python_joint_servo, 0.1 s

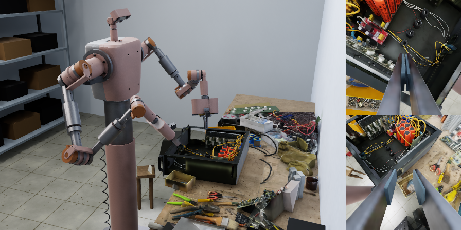R joints 123 -58 -95 -110 61 99 -18, 453 -294 211, 44 47 -77, 73 -68 0, 27. L joints -130 -90 147 -95 -35 94 -6, 507 58 157, 17 -31 -93, -87 -49 1, 1. Camera 941 -1678 879, -32 88 -34, 94 34 0
right.servo_j([2.155, -1.020, -1.665, -1.919, 1.058, 1.722, -0.313])
right.gripper.move(0.027)
left.servo_j([-2.276, -1.575, 2.564, -1.659, -0.605, 1.646, -0.105])
left.gripper.move(0.001)

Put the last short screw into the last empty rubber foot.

right.gripper.move(0.026)
left.servo_j([-2.204, -1.608, 2.609, -1.491, -0.531, 1.478, -0.045])
left.gripper.move(0.000)
